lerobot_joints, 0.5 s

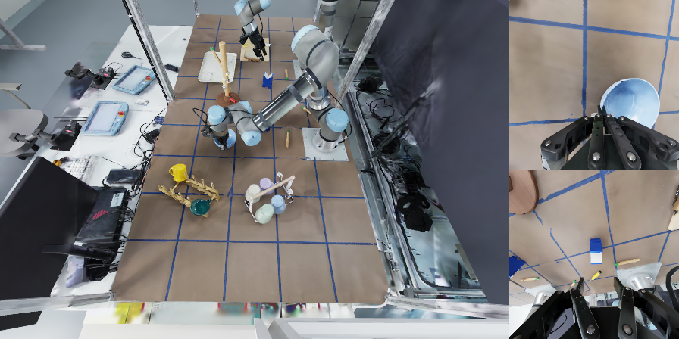R joints 93 -84 99 -78 -81 17, 381 -180 216, -48 14 -86, -28 -96 0, 64. L joints -67 -115 -100 -58 81 23, 604 449 65, -1 -16 -99, 4 -99 16, 3. Camera 447 1137 1015, -2 -49 -87, -100 -1 3
{"right_j1.pos": 92.8, "right_j2.pos": -83.6, "right_j3.pos": 98.6, "right_j4.pos": -77.6, "right_j5.pos": -81.3, "right_j6.pos": 16.7, "right_grip.pos": 73, "left_j1.pos": -66.5, "left_j2.pos": -115.1, "left_j3.pos": -99.8, "left_j4.pos": -58.3, "left_j5.pos": 81.2, "left_j6.pos": 22.8, "left_grip.pos": 4}

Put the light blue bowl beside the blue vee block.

{"right_j1.pos": 92.8, "right_j2.pos": -83.6, "right_j3.pos": 98.6, "right_j4.pos": -77.6, "right_j5.pos": -81.3, "right_j6.pos": 16.7, "right_grip.pos": 73, "left_j1.pos": -66.5, "left_j2.pos": -112.3, "left_j3.pos": -97.7, "left_j4.pos": -62.8, "left_j5.pos": 81.2, "left_j6.pos": 22.8, "left_grip.pos": 0}
